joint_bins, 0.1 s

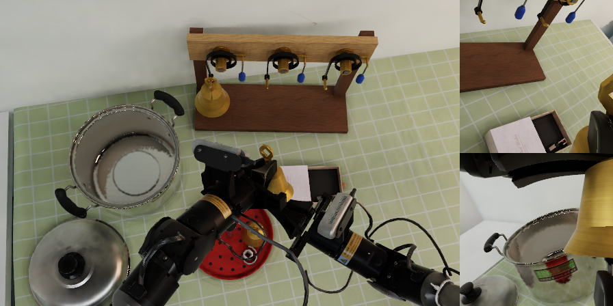R joints 43 80 -20 -9 -54 25, 262 -33 221, 66 74 -7, 68 -64 -36, 7. L joints -45 80 -67 -12 20 -11, 308 -20 295, 55 -68 -49, -52 -73 44, 11. Camera 95 74 987, 33 -5 -94, -15 -99 0

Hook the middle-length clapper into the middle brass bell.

131 131 131 132 122 126 0 128 128 128 128 128 128 0
